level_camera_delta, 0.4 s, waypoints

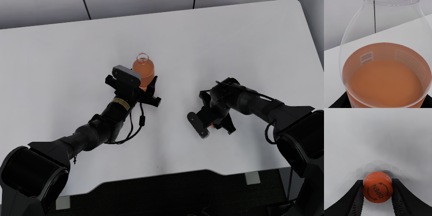R 157 927 306, 0 100 0, -57 0 82, 30. L -52 824 406, 40 38 83, 90 1 -44, 60. Camera 953, 0 94 35, 100 0 0

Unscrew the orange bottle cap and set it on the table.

R505509498499500499525 L501500502501500499539
